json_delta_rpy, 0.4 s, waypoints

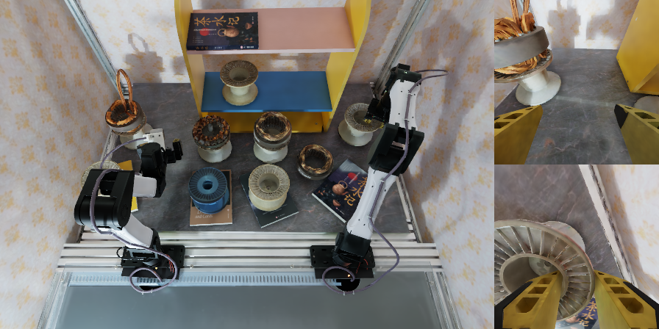R 461 -475 110, 12 -6 -99, -47 -88 0, 37. L 388 317 88, 91 15 -38, 16 -99 -1, 93. Camera -177 -13 949, 48 1 -87, 0 -100 -1

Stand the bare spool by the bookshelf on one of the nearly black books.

{"right": {"position": {"x": -5.2, "y": 2.3, "z": 11.9}, "rotation": {"roll": 0.6, "pitch": 0.8, "yaw": 0.0}, "grip": 0.00}, "left": {"position": {"x": 0.1, "y": 0.1, "z": 0.2}}}
